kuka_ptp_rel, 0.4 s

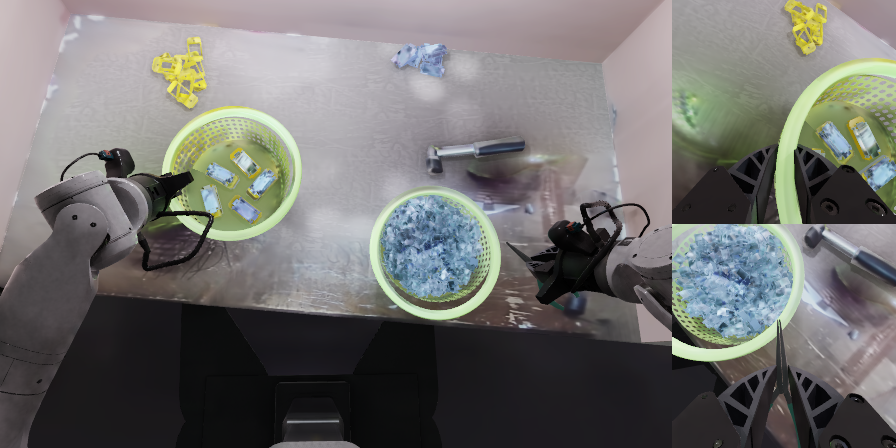R joints -15 8 -19 -114 49 35 25, 295 -364 122, 25 23 -94, 68 -73 0, 11. L joints 89 -53 -76 -111 -102 38 64, 432 247 102, 48 -6 -87, 35 -90 26, 18. Camera 150 1 869, 27 -5 -96, -1 -100 4

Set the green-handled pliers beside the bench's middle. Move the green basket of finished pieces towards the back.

R: PTP_REL {A1 1.41, A2 -0.85, A3 0.38, A4 -3.74, A5 5.58, A6 5.30, A7 -5.80}
R: GRIP(0.0)
L: PTP_REL {A1 -2.90, A2 -1.46, A3 1.84, A4 2.00, A5 0.26, A6 0.00, A7 0.87}
L: GRIP(0.0)
